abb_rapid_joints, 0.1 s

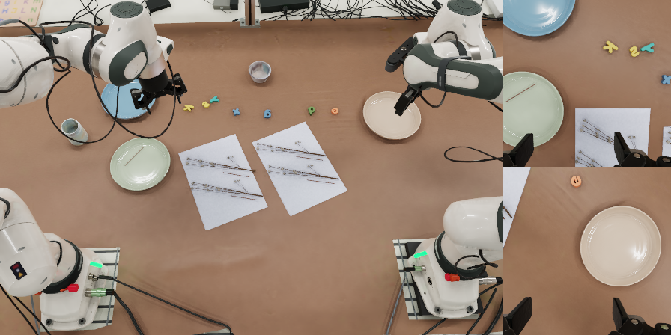R joints -2 -19 13 -147 4 129 -37, 409 -446 224, 0 0 -100, 70 -71 0, 88. L joints -53 -4 22 -132 -1 129 -51, 429 263 223, 0 -2 -100, 35 -94 2, 89. Camera -238 22 1154, 44 -1 -90, -3 -100 -1
T_ROB_R: MoveAbsJ [-2.1,-18.8,13.1,-147.2,4.4,129.4,-36.6], vmax, fine, tool0;
T_ROB_R: g_MoveTo 88.0;
T_ROB_L: MoveAbsJ [-53.0,-3.7,22.4,-132.3,-1.0,129.0,-51.1], vmax, fine, tool0;
T_ROB_L: g_MoveTo 88.6;

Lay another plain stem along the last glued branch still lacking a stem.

T_ROB_R: g_MoveTo 88.3;
T_ROB_L: MoveAbsJ [-52.8,-6.8,22.2,-135.3,2.0,128.3,-52.3], vmax, fine, tool0;
T_ROB_L: g_MoveTo 88.4;
